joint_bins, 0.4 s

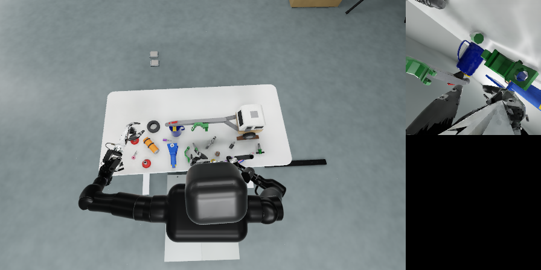R joints 20 -12 33 94 81 -34 -2, 311 68 72, 80 57 -18, -56 60 -57, 29, tips -17 118 199, -17 165 214, -29 117 165, -49 121 160, -70 124 156. L joints -19 62 -31 -75 26 1 -32, 435 365 162, 52 -85 -4, 85 52 -7, 47, tips 19 96 206, 20 173 209, 30 114 157, 51 119 153, 72 125 149. Camera 2 26 1207, 35 -1 -94, 0 -100 1

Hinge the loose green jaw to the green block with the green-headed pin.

129 129 129 120 189 139 143 71 128 128 128 128 128 128 128 128 128 128 128 128 128 128 128 128 128 128 128 128 128 128 114 128 128 128 128 128 128 128 128 128 128 128 128 128 128 128
